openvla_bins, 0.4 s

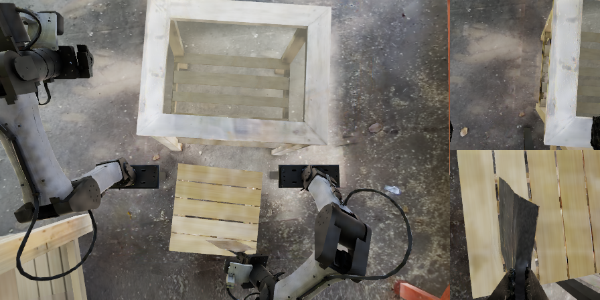R 50 339 873, -46 -22 86, 23 -97 -12, 8. L -362 -213 636, -3 -40 91, 100 -1 3, 94. Camera 941, 3 -9 -100

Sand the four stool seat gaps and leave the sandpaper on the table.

129 127 128 129 128 128 0 128 128 128 128 128 128 255
